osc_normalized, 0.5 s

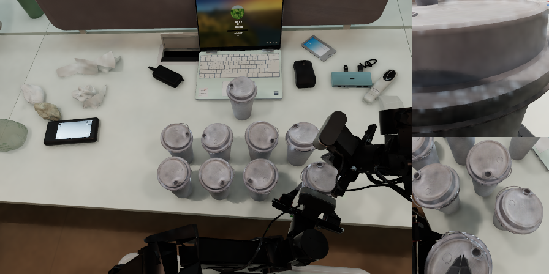R 277 -182 268, 34 54 -77, 86 -52 1, 0. L 253 -182 111, 91 -35 -21, -37 -93 -5, 68. Camera -14 -17 930, 45 14 -88, 8 -99 -11

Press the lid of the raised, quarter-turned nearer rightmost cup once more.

[0.022, 0.052, 0.268, 0.065, -0.037, -0.114, 1.00, -0.049, -0.028, 0.285, 0.008, 0.028, -0.592, -0.14]
